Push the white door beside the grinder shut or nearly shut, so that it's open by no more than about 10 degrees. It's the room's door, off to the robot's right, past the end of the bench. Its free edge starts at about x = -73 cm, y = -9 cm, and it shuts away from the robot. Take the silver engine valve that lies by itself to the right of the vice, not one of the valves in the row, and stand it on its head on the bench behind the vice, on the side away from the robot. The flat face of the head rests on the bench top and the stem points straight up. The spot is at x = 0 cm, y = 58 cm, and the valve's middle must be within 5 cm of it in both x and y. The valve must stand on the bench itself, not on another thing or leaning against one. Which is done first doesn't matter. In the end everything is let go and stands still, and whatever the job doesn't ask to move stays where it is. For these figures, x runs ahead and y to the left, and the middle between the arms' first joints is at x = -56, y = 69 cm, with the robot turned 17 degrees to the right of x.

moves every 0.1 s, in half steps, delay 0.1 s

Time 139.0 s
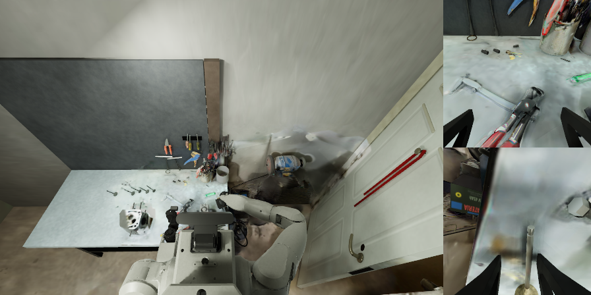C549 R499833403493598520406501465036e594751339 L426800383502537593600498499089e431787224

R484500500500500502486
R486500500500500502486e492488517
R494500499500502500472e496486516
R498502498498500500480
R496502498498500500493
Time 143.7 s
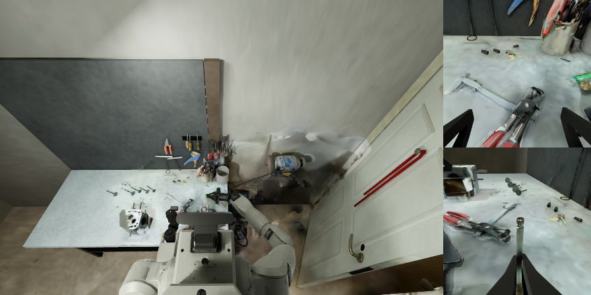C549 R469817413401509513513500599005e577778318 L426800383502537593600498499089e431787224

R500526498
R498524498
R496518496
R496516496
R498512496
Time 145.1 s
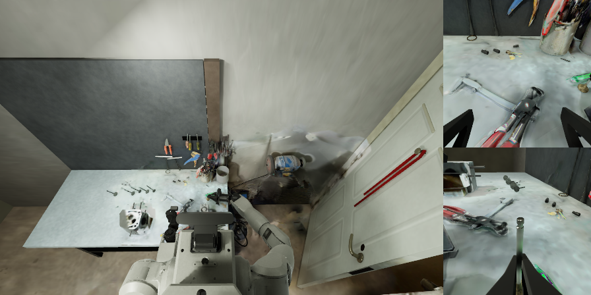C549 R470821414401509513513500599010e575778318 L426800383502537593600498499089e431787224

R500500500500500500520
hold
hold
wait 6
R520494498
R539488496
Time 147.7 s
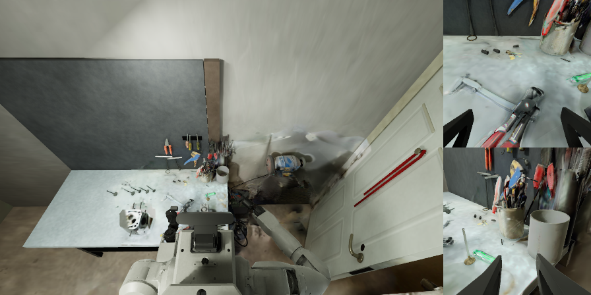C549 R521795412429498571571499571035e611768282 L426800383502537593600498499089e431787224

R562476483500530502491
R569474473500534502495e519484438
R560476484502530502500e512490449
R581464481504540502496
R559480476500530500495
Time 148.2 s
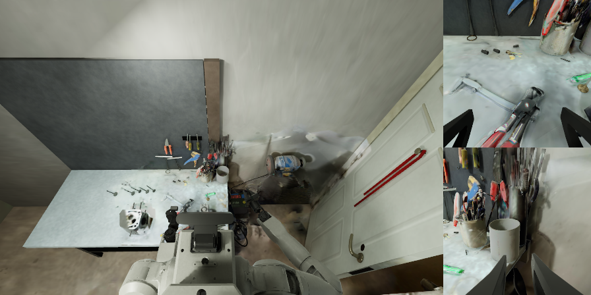C549 R541786411455494589589499545025e617763270 L426800383502537593600498499089e431787224

R568476467500534502500
R558480480502528500500
R577464476504534500495
R553478480500526500495
R578470470502536500500e497494449
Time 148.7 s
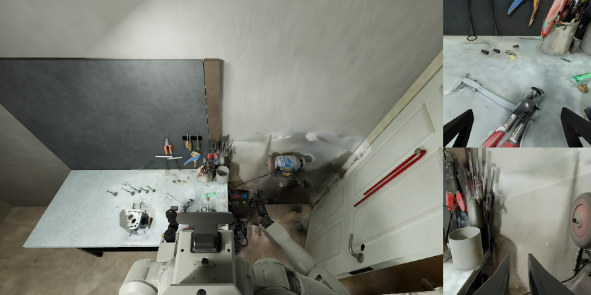C549 R558778406484491598599500516017e620759260 L426800383502537593600498499089e431787224

R607462459502548500496e495494439
R640448451502562500500
R629458438500560500495
R621464439498556502500e450530422
R619468438498552502492e424552419
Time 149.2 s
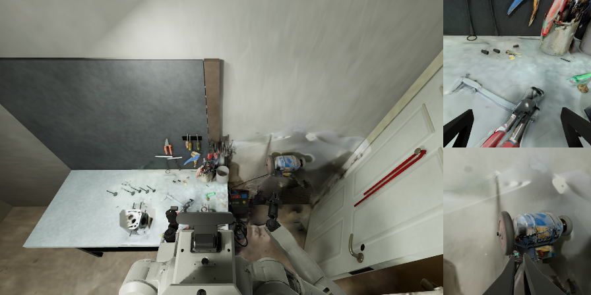C549 R588765397528486595596499472008e619757248 L426800383502537593600498499089e431787224

R639466428498560504495e408562420
R654464416498564504500e407558428
R661464411498564504500e406556444
R655468408497562506500e406556458
R651472406495560506500e408556474
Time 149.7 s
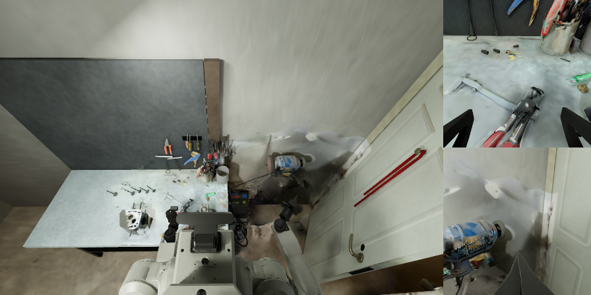C549 R618756382565488575576500435000e603768236 L426800383502537593600498499089e431787224

R645476407497556506500e413554491
R637480408497552508500
R626484415497546508500
R621490421497542508500e423554540
R623494419499542510500e430552553
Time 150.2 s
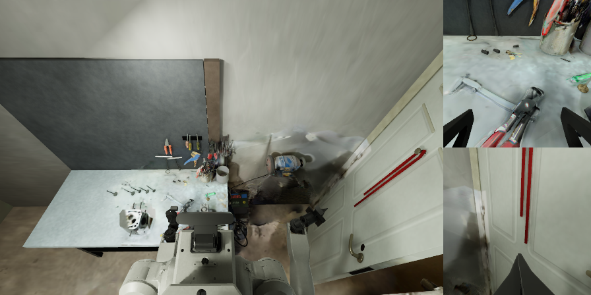C549 R652749359592493539540499408000e586779234 L426800383502537593600498499089e431787224

R623496419501540510500
R617504426499530510500
R610500435497520508500e479522548
R594494448498512502500e473524549
R579502460504508502500
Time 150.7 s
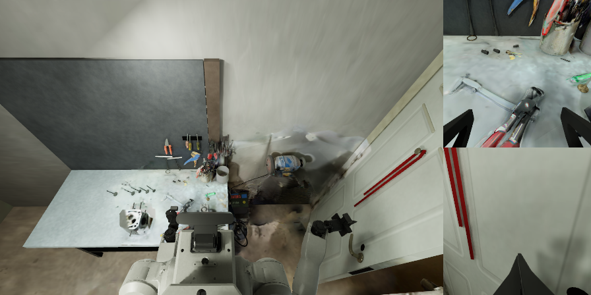C549 R682746340599497514514499401000e579785244 L426800383502537593600498499089e431787224

R550516483
R540510484e482514534
R523500490e476516534
R506498497
R495510510
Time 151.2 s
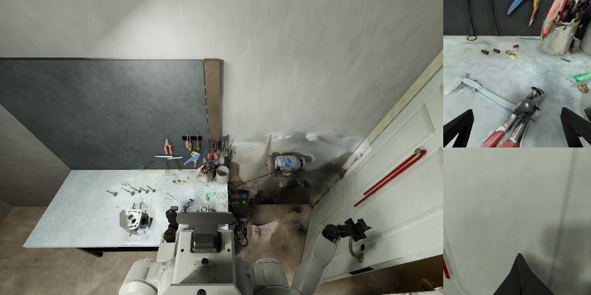C549 R694745334599497510510500401000e575789252 L426800383502537593600498499089e431787224

R500506498
R503502494
hold
hold
hold
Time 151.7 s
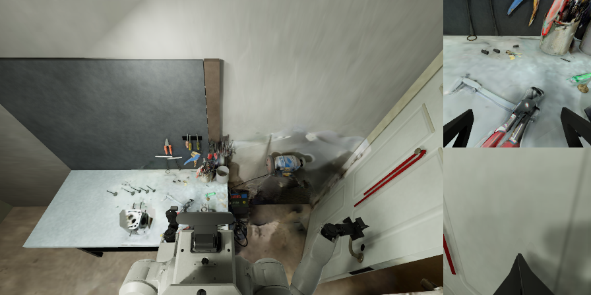C549 R693747336599498512512500401000e575789253 L426800383502537593600498499089e431787224

R511500495
R519500490
R524500486e489508523
R521502490e483510530
R517500492
R514504498
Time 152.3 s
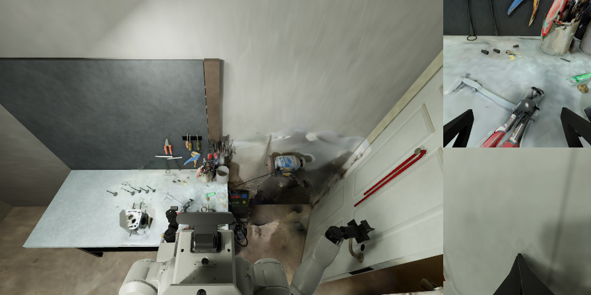C549 R698746333599498511511500401000e574790255 L426800383502537593600498499089e431787224

R517500494
R519500492e498504518
R519498490e496504520
R522498486
R523498488500504500500
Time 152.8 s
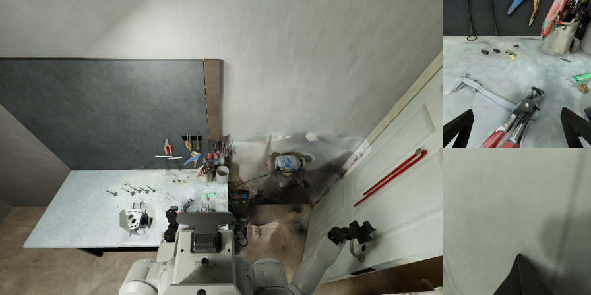C549 R701748332599499513513500401000e574790257 L426800383502537593600498499089e431787224

R523498488
R532500485
R542494480500504498500
R557494474e529490513
R568494471500506500500
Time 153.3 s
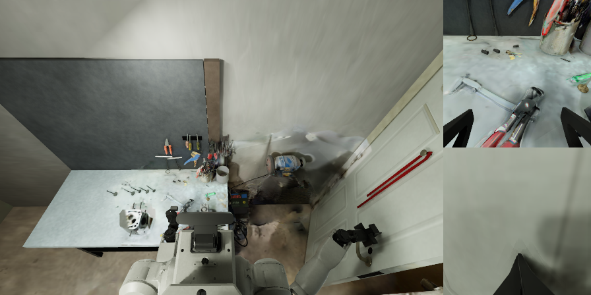C549 R707749329599500511511499401000e576789258 L426800383502537593600498499089e431787224

R582496465502508500500
R590494466502508498500
R598494464500506498500
R602494467500508500500
R604492471500508500500
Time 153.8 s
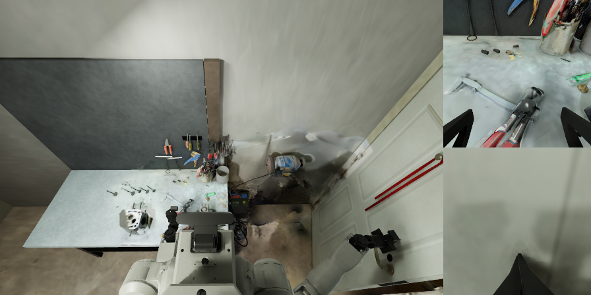C549 R726750321600500507507499400000e587785260 L426800383502537593600498499089e431787224

R603490475500508498500
R601488479500506498500
R598488484502506498500
R584488489
R571486494502504498500
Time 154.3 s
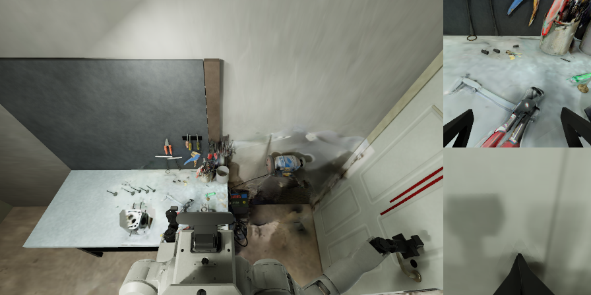C549 R753750314600501500500499400000e604775267 L426800383502537593600498499089e431787224

R551488495
R536490500
R518492500
R506494501
R502496502
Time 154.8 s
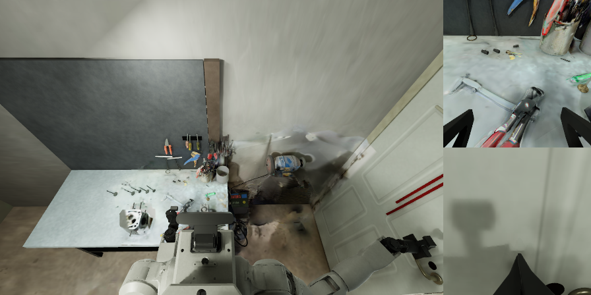C549 R763748313600500498498499400000e611769270 L426800383502537593600498499089e431787224

R500496502
R500496502
hold
hold
R486498502500502500517
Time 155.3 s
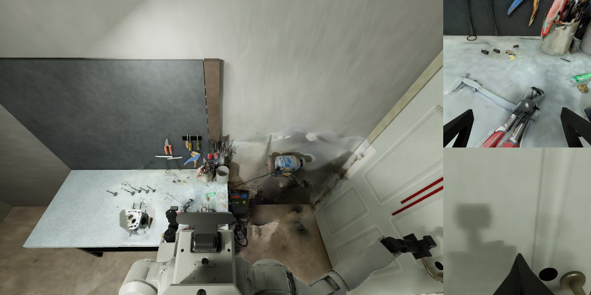C549 R763747313600500498498500400000e611769270 L426800383502537593600498499089e431787224

R472498503500502500517
R445500504500500500540
R429508504498500502537
R427512504498500502540
R436514501498500502533
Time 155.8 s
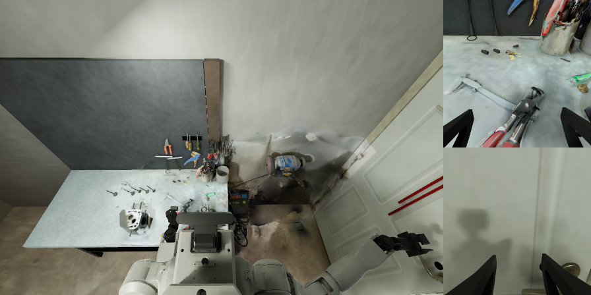C549 R753745314600499498498502400052e605774269 L426800383502537593600498499089e431787224

R452508501498500500532
R464506500498500500519
R482504500498500502508
R494504497
hold
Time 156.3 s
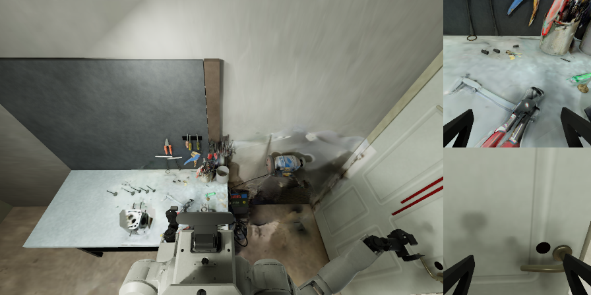C549 R743748314600500498498501400090e598779266 L426800383502537593600498499089e431787224

hold
hold
hold
hold
hold
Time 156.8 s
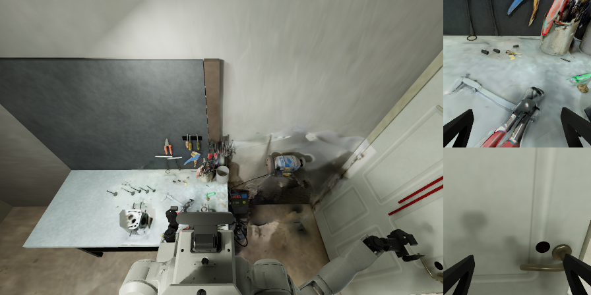C549 R743749314600500498498501400090e597779266 L426800383502537593600498499089e431787224

hold
hold
hold
hold
hold
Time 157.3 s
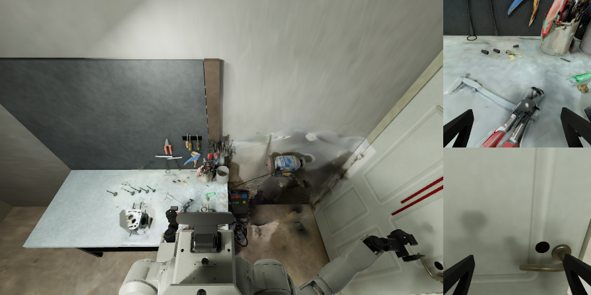C549 R743748314600500498498500400090e598779266 L426800383502537593600498499089e431787224

hold
hold
hold
hold
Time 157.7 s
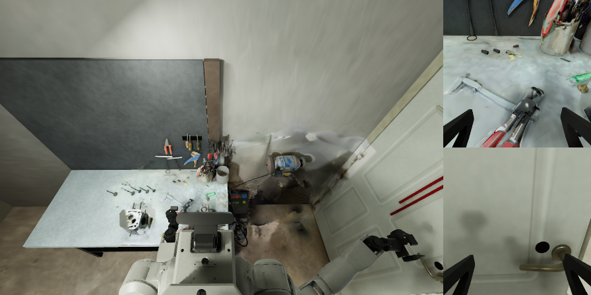C549 R743748314600500498498500400090e598779266 L426800383502537593600498499089e431787224

hold
hold
hold
hold
hold
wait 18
done
